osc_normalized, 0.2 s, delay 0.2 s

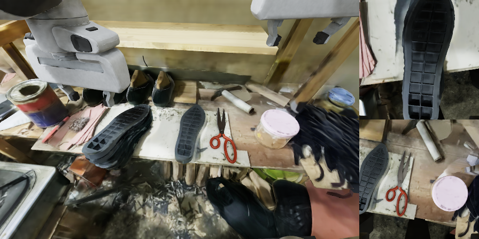R 334 -224 329, 2 -1 -100, 4 -100 1, 78. L 321 197 210, -15 3 -99, -29 -96 2, 78. Camera 39 7 437, 68 -3 -74, -4 -100 0

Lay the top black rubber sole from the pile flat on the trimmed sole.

[0.000, 0.000, 0.000, 0.000, 0.000, 0.000, -1.00, -0.004, -0.005, -0.035, 0.001, 0.019, -0.021, -1.00]
